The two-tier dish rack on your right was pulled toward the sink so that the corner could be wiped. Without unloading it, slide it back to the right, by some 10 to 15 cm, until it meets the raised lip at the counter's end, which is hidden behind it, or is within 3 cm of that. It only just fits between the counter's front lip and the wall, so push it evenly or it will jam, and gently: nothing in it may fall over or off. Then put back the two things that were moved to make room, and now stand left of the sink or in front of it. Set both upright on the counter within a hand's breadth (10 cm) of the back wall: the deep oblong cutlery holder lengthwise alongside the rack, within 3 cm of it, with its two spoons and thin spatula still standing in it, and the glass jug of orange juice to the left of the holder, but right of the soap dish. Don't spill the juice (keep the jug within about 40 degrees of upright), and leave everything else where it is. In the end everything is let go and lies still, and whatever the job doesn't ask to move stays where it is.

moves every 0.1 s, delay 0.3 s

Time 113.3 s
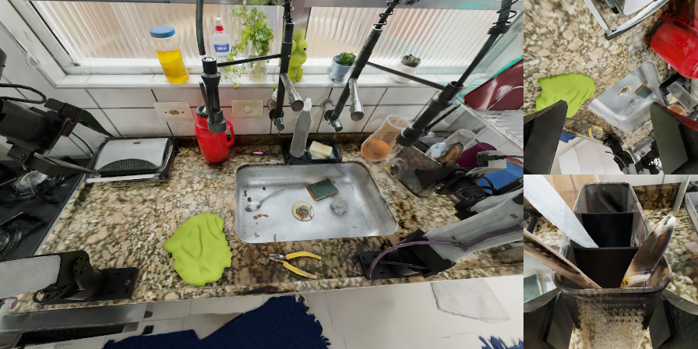C553 R642615348492511599599509507064 L408581326514590540536457583086

R536484525505513492490
R535484526504512492490
R533484523504512493490
R530484517505512493490
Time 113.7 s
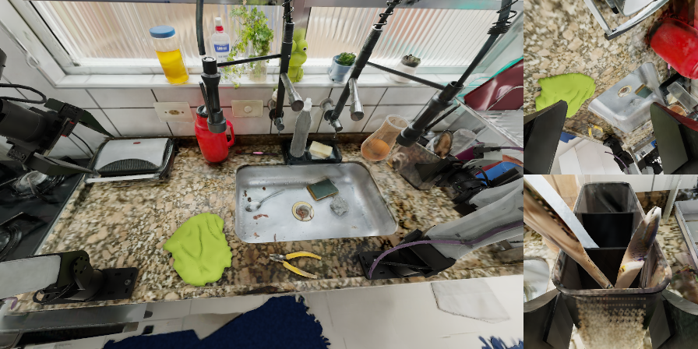C553 R647615355495511599600507504064 L408581326514590540536457583086

R528485515505511493490
R527485515505511493490
R527484516504511493490
R527484516504511494490
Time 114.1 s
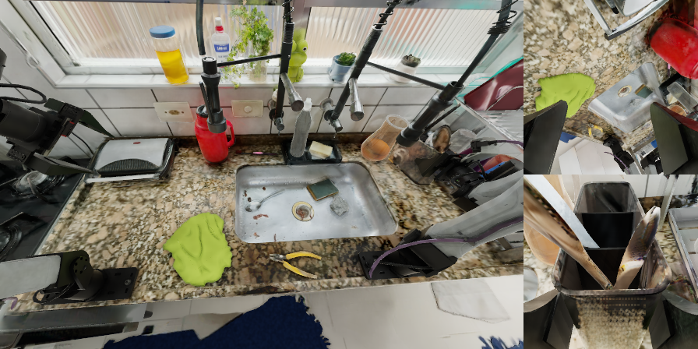C553 R649615360496511599600506503064 L408581326514590540536457583086

R527484515504511494490
R526486514504510495490
R524486511504510495490
R523485509504510495490
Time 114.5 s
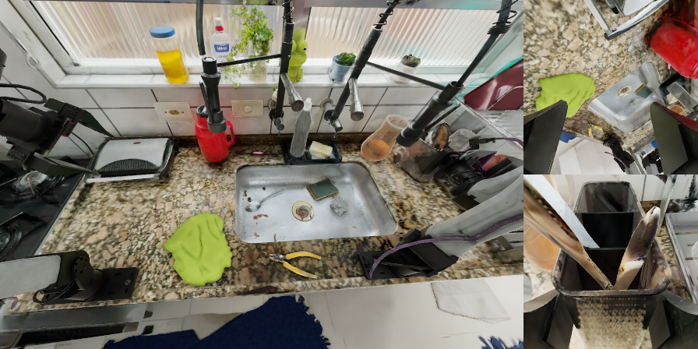C553 R651615363497511599600505503064 L408581326514590540536457583086

R522485508504510495490
R522485508504510495490
R522485508504510495490
R521485507504510495490
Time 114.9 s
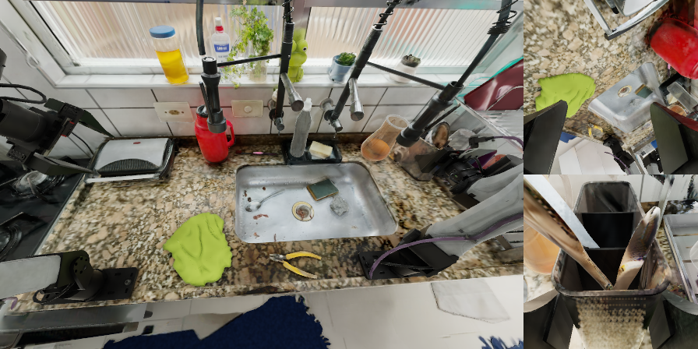C553 R652615364497511599600505503064 L408581326514590540536457583086

R520485506504509495490
R517488504504508495490
R513489503503506495490
R508492502503504496490
R504494501502502497490
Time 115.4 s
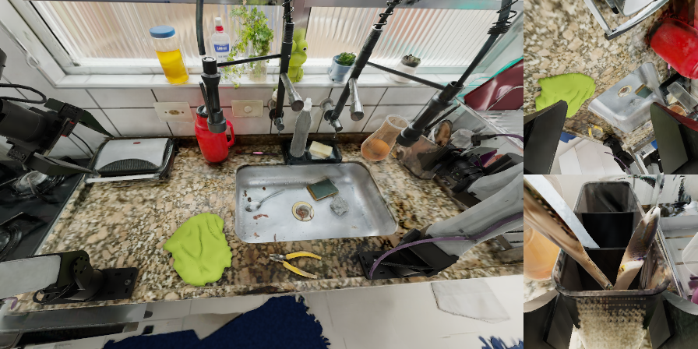C553 R654614366501510599600504498064 L408581326514590540536457583086

R502496500
hold
hold
hold
